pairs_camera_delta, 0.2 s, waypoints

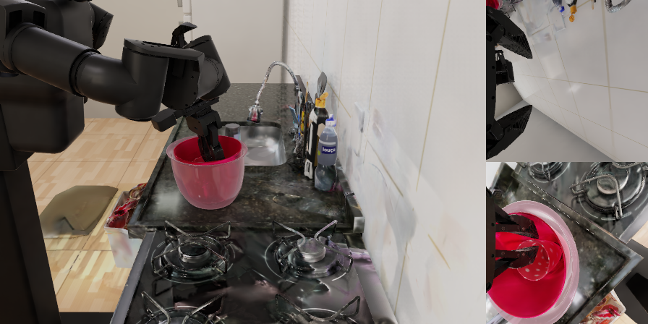R -73 15 1218, 19 84 51, -59 -32 74, 17. L -104 -362 1360, 65 -16 -74, -50 -83 -26, 94. Camera 747, 0 -91 -41

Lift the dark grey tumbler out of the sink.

R: position x=-3 y=-57 z=-27 rotation rx=-0.1 ry=-0.3 rz=+0.4 grip=+1 | L: position x=+0 y=-1 z=+0 rotation rx=+0.1 ry=+0.5 rz=+0.2 grip=+1
